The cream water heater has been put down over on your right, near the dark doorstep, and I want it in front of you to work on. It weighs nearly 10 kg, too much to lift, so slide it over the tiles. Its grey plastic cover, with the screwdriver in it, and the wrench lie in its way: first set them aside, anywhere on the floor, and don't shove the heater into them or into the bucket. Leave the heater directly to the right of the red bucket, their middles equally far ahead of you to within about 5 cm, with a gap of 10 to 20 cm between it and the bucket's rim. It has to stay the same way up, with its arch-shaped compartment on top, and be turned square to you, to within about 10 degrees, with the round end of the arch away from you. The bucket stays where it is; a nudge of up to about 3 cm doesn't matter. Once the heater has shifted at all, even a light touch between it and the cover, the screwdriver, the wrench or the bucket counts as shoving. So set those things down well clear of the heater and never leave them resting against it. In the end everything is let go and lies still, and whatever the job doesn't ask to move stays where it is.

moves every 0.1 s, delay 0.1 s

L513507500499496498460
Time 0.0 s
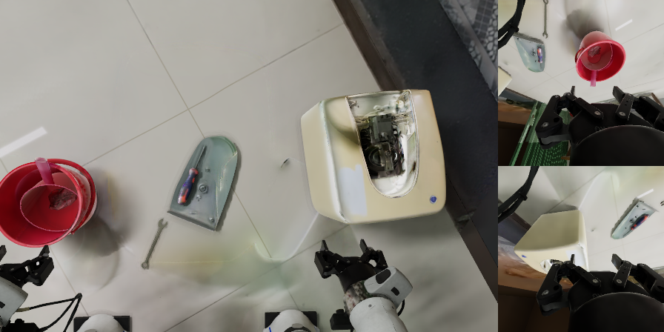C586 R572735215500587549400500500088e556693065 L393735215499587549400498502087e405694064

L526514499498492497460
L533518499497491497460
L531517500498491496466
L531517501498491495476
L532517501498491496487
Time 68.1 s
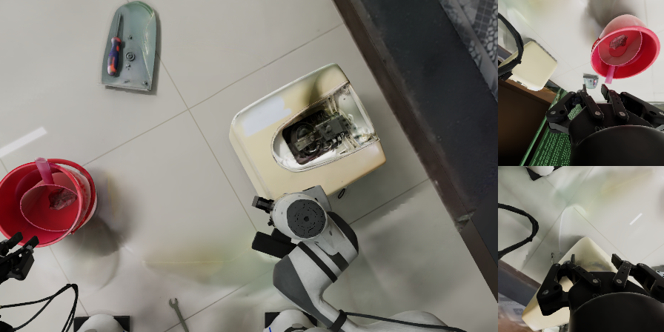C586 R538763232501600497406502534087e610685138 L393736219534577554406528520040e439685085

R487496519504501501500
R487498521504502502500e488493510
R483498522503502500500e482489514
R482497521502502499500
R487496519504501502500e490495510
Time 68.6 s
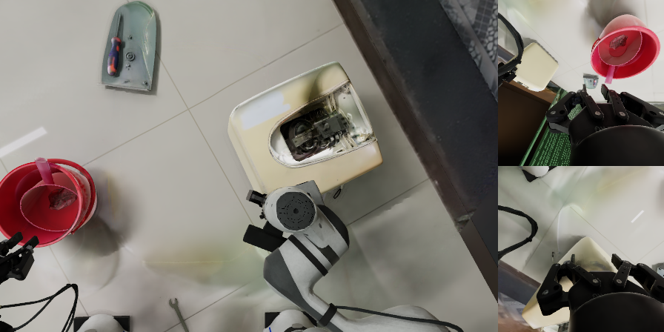C586 R535763234502600497407503537087e606682141 L393736219534577554406528520040e439685085

R487497520504502503500
R489499518504501500500
R492500516503501500500
R491499518502502500500e489495511
R489498519
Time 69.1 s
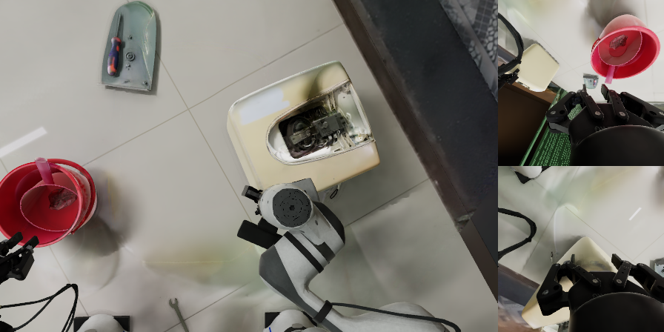C586 R532762237500600498409501541087e604681143 L393736219534577554406528520040e439685085

R487496521503502501500e486494511
R486495522503502500500
R482497530504503500500e478491517
R482497524502502498500
R478498532504503499500e472489522
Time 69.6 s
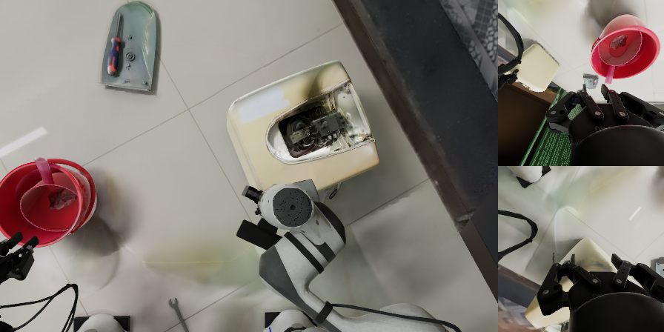C586 R531760237498600498410500544087e603681143 L393736219534577554406528520040e439685085

R478498525501502497500
R487497520505501502500e490497508
R491499520504501503500
R493501519504501500500
R493502520503502500500e487496509
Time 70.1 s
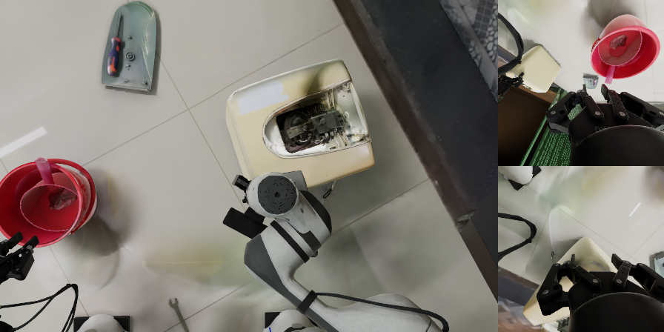C586 R525760242500600497412501548087e596678148 L393736219534577554406528520040e439685085

R491502521503501500500
R491504522504501501500e487496509
R491503521504500500500
R487506529505501500500e479494514
R488509521e479494514
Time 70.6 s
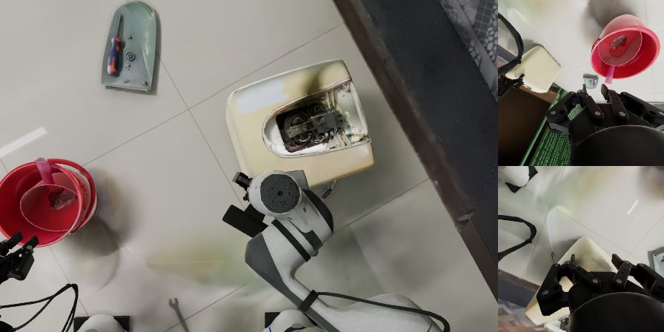C586 R525759243499600498414500551088e596678148 L393736219534577554406528520040e439685085

R489509521503500499500
R490514526504500500500e483496513
R489513518502499498500
R500500500500500500500
R500500500500500500500
